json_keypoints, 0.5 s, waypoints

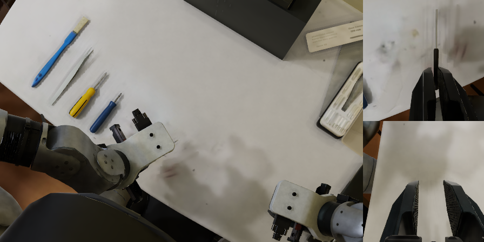R 197 -137 58, -9 56 -82, 99 15 -1, 24. L 157 83 44, 35 -18 -92, -48 -88 0, 4. Camera 111 -10 845, 16 9 -98, 50 -86 0
{"right": {"points": [207.5, -204.3, 156.3, 175.1, -140.0, 57.9, 218.2, -133.5, 57.6]}, "left": {"points": [115.5, 104.7, 154.7, 151.4, 72.0, 44.3, 162.9, 93.3, 44.4]}}

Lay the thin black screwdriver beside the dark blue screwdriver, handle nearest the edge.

{"right": {"points": [207.3, -204.4, 156.1, 174.6, -140.2, 57.6, 218.4, -133.6, 57.3]}, "left": {"points": [119.4, 142.6, 155.6, 165.9, 126.3, 45.8, 168.5, 146.1, 45.7]}}
